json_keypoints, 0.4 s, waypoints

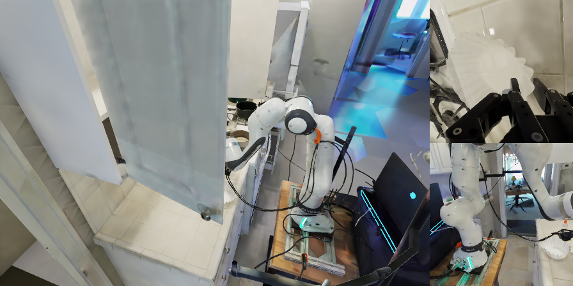R 521 -124 43, 1 -53 -85, 18 83 -52, 25. Camera 230 888 1041, 25 -75 -61, -95 -31 0
{"arm": {"points": [520.6, -60.7, 144.4, 517.1, -142.9, 54.2, 525.4, -105.4, 30.9]}}

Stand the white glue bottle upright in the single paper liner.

{"arm": {"points": [495.6, 13.6, 256.9, 507.0, -59.8, 160.0, 510.3, -19.3, 140.2]}}
